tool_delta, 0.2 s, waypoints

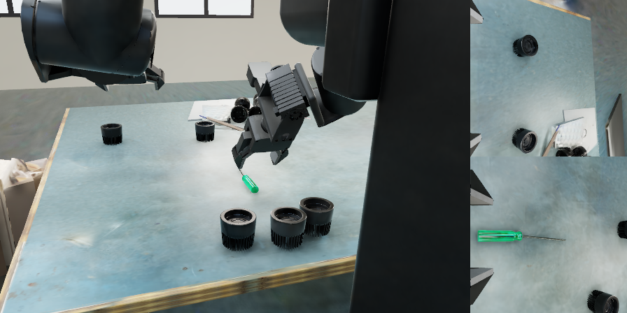R 48 294 779, -18 79 59, 96 -1 29, 69. L -240 178 947, -10 60 79, 99 0 13, 107. Camera 371, 0 34 94, 100 -1 0

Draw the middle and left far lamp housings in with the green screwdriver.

R507507505500500500506 L493508497501499500493
